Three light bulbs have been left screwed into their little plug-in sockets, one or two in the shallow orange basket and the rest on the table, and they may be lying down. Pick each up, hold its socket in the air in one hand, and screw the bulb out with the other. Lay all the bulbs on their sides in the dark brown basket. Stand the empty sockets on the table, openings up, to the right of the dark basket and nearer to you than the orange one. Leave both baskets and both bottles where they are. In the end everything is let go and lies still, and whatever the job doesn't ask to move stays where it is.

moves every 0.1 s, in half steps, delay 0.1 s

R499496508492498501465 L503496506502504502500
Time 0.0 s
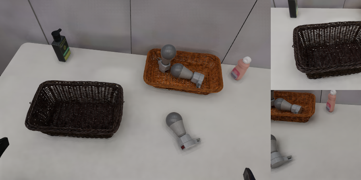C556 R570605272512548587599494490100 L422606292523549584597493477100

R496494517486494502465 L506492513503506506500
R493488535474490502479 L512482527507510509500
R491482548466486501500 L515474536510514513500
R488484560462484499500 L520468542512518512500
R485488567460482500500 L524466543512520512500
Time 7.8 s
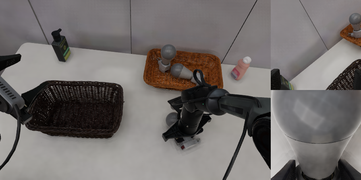C556 R543667313503599491591501541043 L448586322549529582570543443076

R500498502500500500460
R499476504502498500490 L509504505501504504500
R499454506504494501490 L520504511505506505500
R498438516510480503490 L535502519510512511500
R497430525514466502490 L550498523516516512500
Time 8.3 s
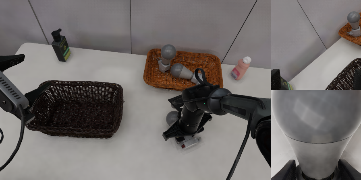C556 R543664313503600493591500543043 L450588323551530581568544441076

R496440531516456502490 L558498524520520515500
R496452531518454501490 L560494522524520515500
R496460531518452499490 L561496519524520515500
R497464533520452501490 L563498517524520515500
R497462537522452501490 L565504513524522515500
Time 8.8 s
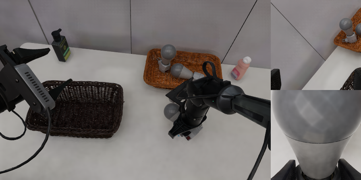C556 R544655318503600503575496566043 L461589327558527577554557439076

R499458538525452503490 L566506509524522515500
R501456536524454501490 L565510505524522515500
R503454534524454501490 L565516501522520515500
R500454530524456501490 L564520497522520515500
R498452527524456499490 L562524495522520513500
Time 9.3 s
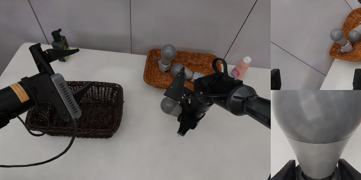C556 R544648324499598518550485585043 L475593329567524570537571440076

R492454525524456499490 L562528493522518511500
R485454524524458499490 L561528487522520513500
R481456521524458501490 L558536484522520515500
R478456517524458501490 L556540482520520513500
R472456514524456499490 L555546478520520513500
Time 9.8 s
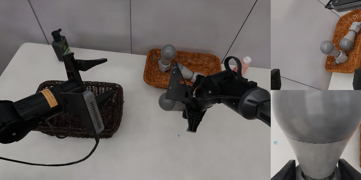C556 R543641328493595531520470593043 L489600327574522563521582446076

R467456513524456499490 L553548472520520515500
R463458509524456499490 L550552469520522515500
R460460506522460499490 L544552469520520515500
R468468503516470500490 L529538476516514510500
R474470504514476500490 L523532476513512508500
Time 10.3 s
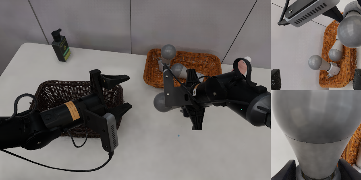C556 R538635330485590541491458590043 L500611322580523555505589455076

R476472503514478500490 L519528479511510506500
R476472503514480500490 L517526479511510506500
R478474503514482500490 L514524482509508505500
R482476503510486503490 L508518485507506503500
R486478504508490503490 L506514487507506503500
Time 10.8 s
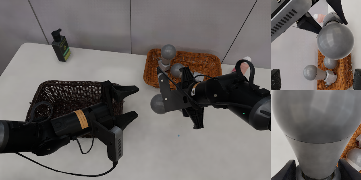C556 R535632330481588544477452585043 L505616319583524550497592461076

R486478504508490503490 L504512487507506503500
R489476506510492503490 L504512487507506503500
R489474506510492503490 L506514485507506503500
R488476504510492501490 L508514485507506503500
R488480504508494503490 L504510487507504503500
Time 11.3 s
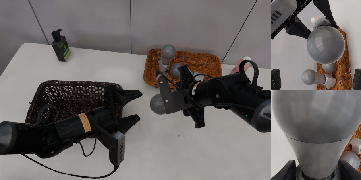C556 R534630330479586546471449581043 L506618317584524548494593464076

R490484503507496503490 L499506492
R492486503505498503490 L497502494
R492486503 L495502497
R492486503 L493504497
R492488503 L494504499
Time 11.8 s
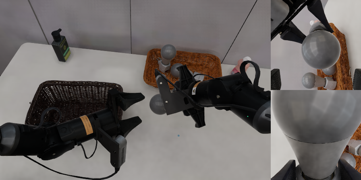C556 R534629330478585547470448580043 L507619316585523547493594466076

R495490505 L496502499
R497492505
R499494504
R499494504
R499496504
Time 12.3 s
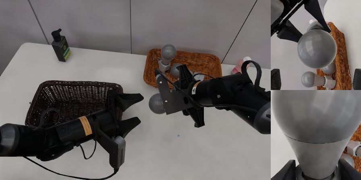C556 R533628330477585548470447579043 L507620316585524548493594467076

R498496502
hold
hold
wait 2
L523502509
L543504516498500500500
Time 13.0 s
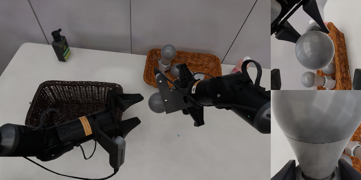C556 R533627331477584548470447579043 L507620316585524547493594467076

L553504521
L548506521498498502500
L539510519
L531512516
L520508511
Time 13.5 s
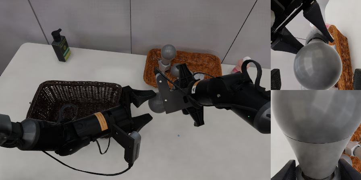C556 R533627331477584548470446579043 L516621319585523548493594466076

L518508510
L518506510
L520506509
L520506509
L520506509
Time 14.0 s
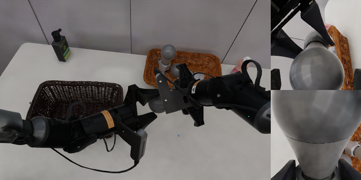C556 R533627331477584548470446579043 L519622321584524548493594466076

L515506508
L511506506
L507504503
L505504503
L505504503
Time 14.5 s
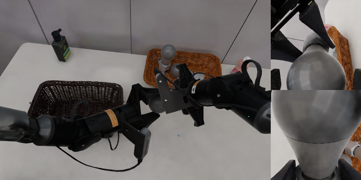C556 R533627331477584548470446579043 L521622322584524548493594466076

L505502503
L502502502
hold
hold
L500500502500500500476
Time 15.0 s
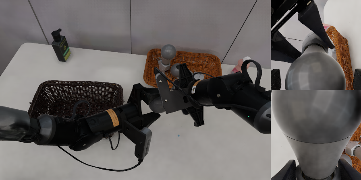C556 R533627331477584548470446579043 L521622322584525548492594466076

L500500502500500500476
L500500500500500500488
L500502500500500500494
L498502500500500500494
L500502500500500500494
L500502500460490477504
L500502500421480455500
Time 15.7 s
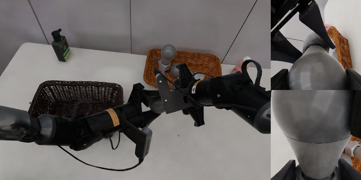C556 R533627331477584548470447579043 L521622322584524548493593464058

L498502500390472437500
L498502498379468431500
R502502502 L498502498377466429500
R504502501 L496502499375466429500
R513504508 L494500499374466427500
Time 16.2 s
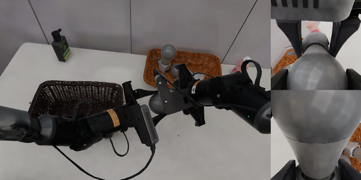C556 R533627331477584548467446578043 L521622322584524548536540416058

R520506513499506504490 L494502499377468429500
R520506511499506504490 L494502499412476450500
R524508515499508504490 L492504501430480462500
R527508516499508504490 L492504501441484468500
R529508518498508502490 L492504501441482468500
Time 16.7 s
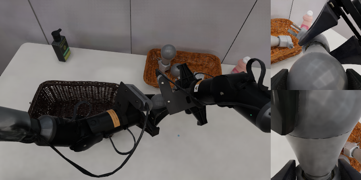C556 R534628331475584548466446577043 L521622322585524547553465423058

R531508520498508502490 L492504499445484470500
R531508518 L492504499456486476500
R535508519500506498490 L490504499443484470500
R540510523502506498490 L490504499428480460500
R537508521502508498490 L490504499441484470500
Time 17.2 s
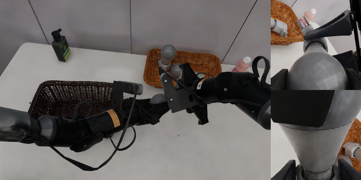C556 R536628332474584547468447578043 L521622322585523548549430448058

R529506516 L490504499467490484500
R509508507 L494498499489496494500
R505508503 L496492499
R502508502 L496490501
R502510502 L496490501
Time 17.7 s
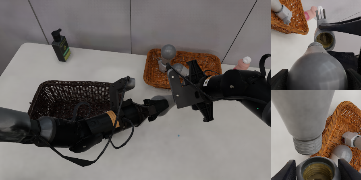C556 R540628334476584549472446579043 L520624322584526548544416468058

R502510502 L496490501
R502508502 L498490500
R502504500 L500490500
L500492500
L500496500
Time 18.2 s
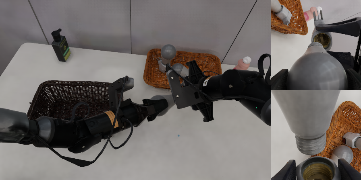C556 R540629335476584549470446579043 L520623322584525548544416468058

hold
hold
hold
R498518512500506502509 L481494493503500504509
R497534525503512504500 L460486486
R481552533503520510500 L443494496504498514500
